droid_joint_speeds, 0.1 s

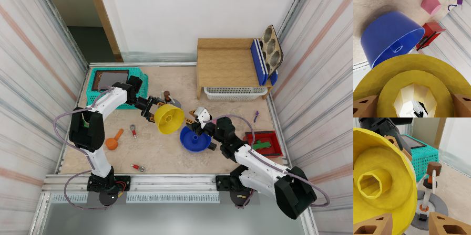R joints 35 55 20 27 -16 -9, 253 -75 205, 63 77 -14, 78 -61 12, 27. L joints -18 105 79 -55 64 -56, 293 49 167, -22 -87 -44, 64 -47 61, 56. Camera -168 -28 960, 48 1 -88, 0 -100 -1

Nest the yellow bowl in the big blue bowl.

[0.00, 0.00, 0.00, 0.00, 0.00, 0.00, 0.71, -0.01, -0.01, -0.02, 0.01, 0.06, -0.12, 0.84]
